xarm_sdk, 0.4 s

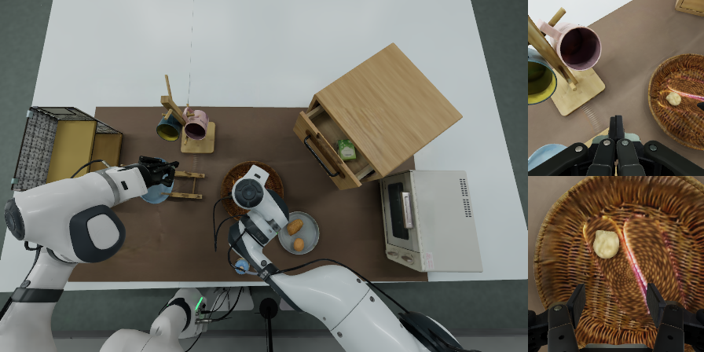R 528 81 99, 9 10 -99, 25 -97 -8, 64. L 602 305 277, 46 -35 -82, -61 -79 0, 0. Camera 465 13 868, 16 -1 -99, -1 -100 1
right.set_servo_cartesian([528.2, 80.6, 99.1, -175.5, -6.5, 13.9])
right.set_gripper_position(621)
left.set_servo_cartesian([602.4, 304.9, 276.9, -179.8, -35.0, -37.6])
left.set_gripper_position(3)

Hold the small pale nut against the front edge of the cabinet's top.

right.set_servo_cartesian([566.5, 111.4, 43.9, -179.8, 0.1, 14.2])
right.set_gripper_position(625)
left.set_servo_cartesian([602.2, 304.9, 276.8, -179.8, -35.0, -37.6])
left.set_gripper_position(0)
